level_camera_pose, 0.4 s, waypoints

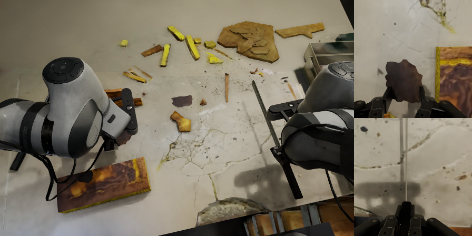R 324 675 183, 4 98 -20, 97 0 23, 17. L -195 672 256, 1 100 2, 24 2 -97, 47. Camera 772, 0 90 43, 100 0 0
R581669296504598480597500523017 L451668314501600502524502403047

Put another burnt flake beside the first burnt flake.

R581669296504598480597501523000 L479670353500600500523500403036
